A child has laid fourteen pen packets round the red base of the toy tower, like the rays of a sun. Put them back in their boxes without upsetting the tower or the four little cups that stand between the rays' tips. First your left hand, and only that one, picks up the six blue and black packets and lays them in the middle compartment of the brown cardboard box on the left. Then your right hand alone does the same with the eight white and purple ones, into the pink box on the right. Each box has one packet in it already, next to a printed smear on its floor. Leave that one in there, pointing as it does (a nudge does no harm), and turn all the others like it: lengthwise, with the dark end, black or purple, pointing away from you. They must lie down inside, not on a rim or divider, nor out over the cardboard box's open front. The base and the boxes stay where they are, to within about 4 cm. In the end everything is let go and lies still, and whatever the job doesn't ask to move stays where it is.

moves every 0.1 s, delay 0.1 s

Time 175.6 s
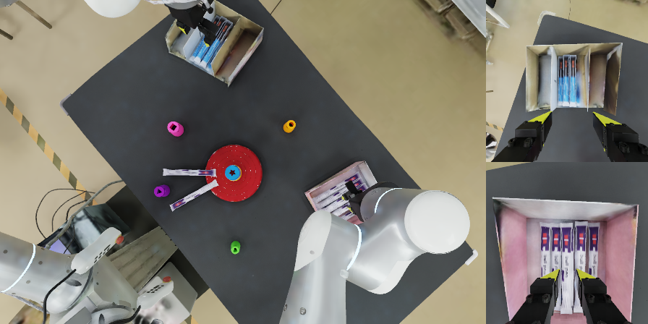C587 R576704235500600501551501414023e506591142 L469678345500600500586500449059e364578286

hold
R500486500
R500474500
R490468502500496500500
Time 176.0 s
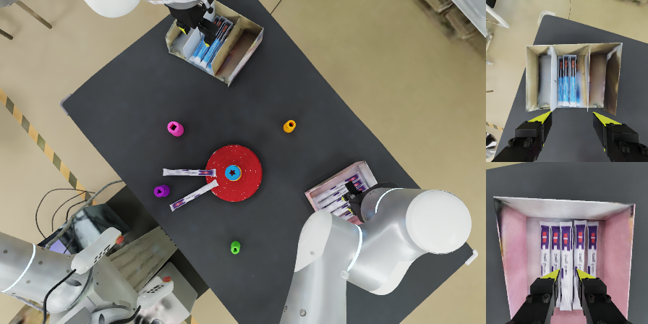C587 R576701234500600499551500414023e505589141 L469678345500600500586500449059e364578286

R478469502501492500500
R466479500500486500500
R461488497500482500500
R461495496499480501507
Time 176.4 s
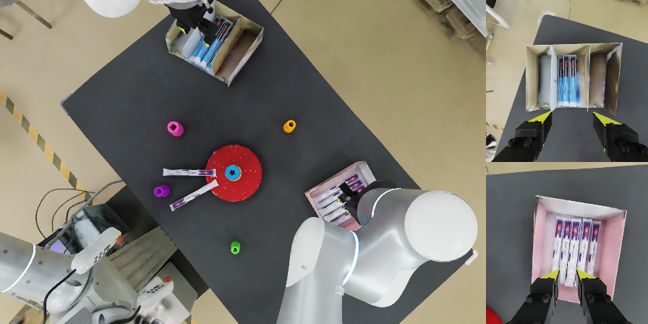C587 R566693234500600500565500424023e503583136 L469678345500600500586500449059e364578286

R462498494499480502507
R466499495499481501509
R468499495499481501505
R469499496499480501500
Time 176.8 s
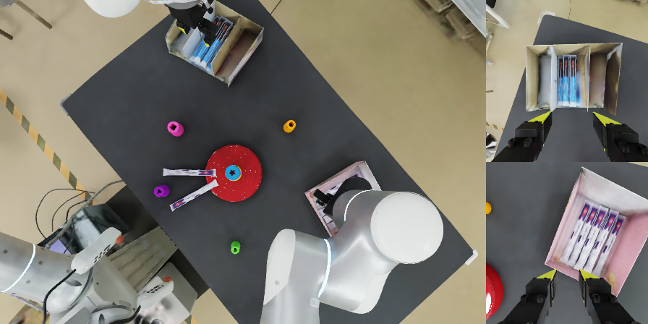C587 R554693232499600498584500446033e502578131 L469678345500600500586500449059e364578286

R470498496500480501500
R471498496500480500500
R471499495499481500500
R470500496499481501500
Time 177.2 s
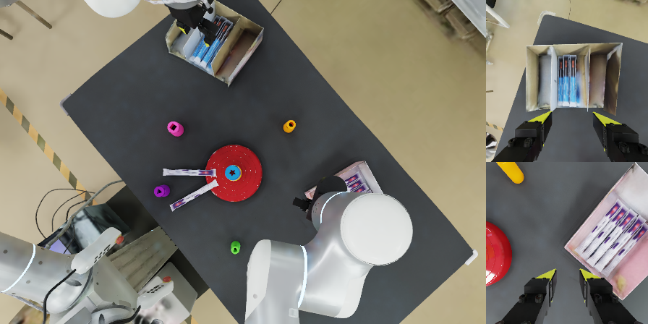C587 R543692230499600497596500472033e501575127 L469678345500600500586500449059e364578286

R470499496499480501500
R471499496499480500500
R470499496499480500500
R470499496499480500500
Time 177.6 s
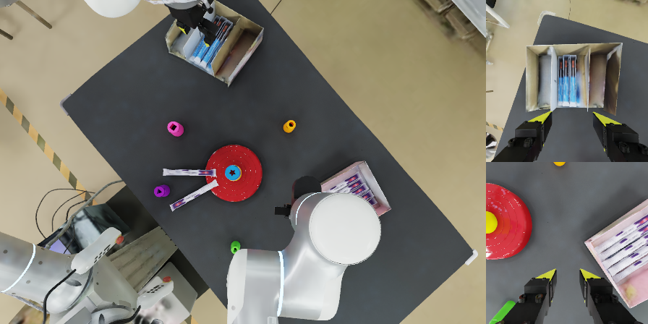C587 R533692229500600495600500500033e501574123 L469678345500600500586500449059e364578286

R470499497499481500500
R470499498499481500500
R470500498499480500500
R471500499499480500500
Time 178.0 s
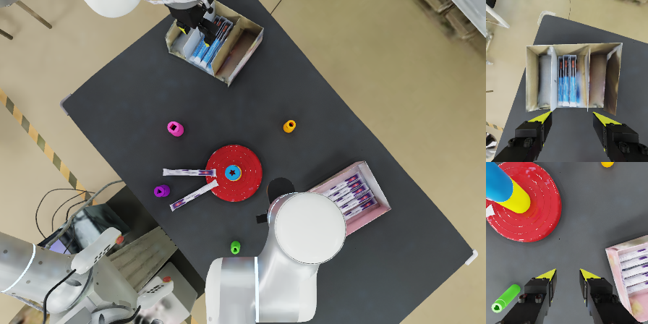C587 R522693228502600494596500528033e500572121 L469678345500600500586500449059e364578286

R471501500499480500500
R471501502500480499500
R470502503500481499500
R470503502499480500500
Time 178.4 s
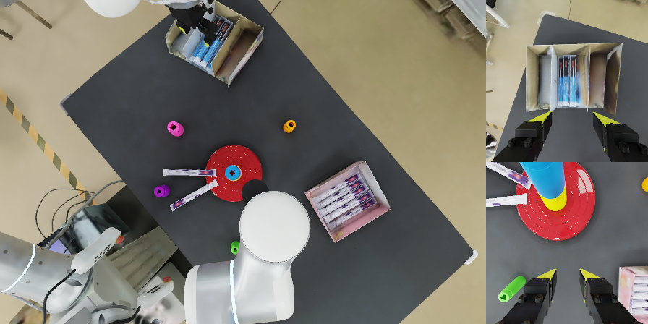C587 R512693229504600494585500553033e499571121 L469678345500600500586500449059e364578286

R471503503499480500500
R470504504499480499500
R470504504499480499500
R469504504499480499500
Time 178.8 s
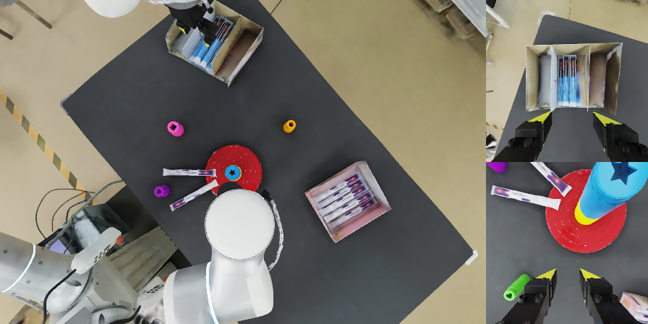C587 R502694230507600494566500575033e499571122 L469678345500600500586500449059e364578286

R470504504499480499500
R470504504499480499500
R470504504499480499500
R470504504500480499500
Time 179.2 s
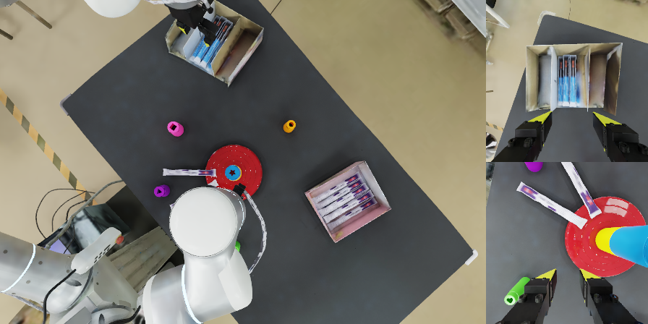C587 R492695232510599495542500591033e497571124 L469678345500600500586500449059e364578286

R470504504500480499500
R471505503499480499500
R471505504499480499500
R470504504500480499500
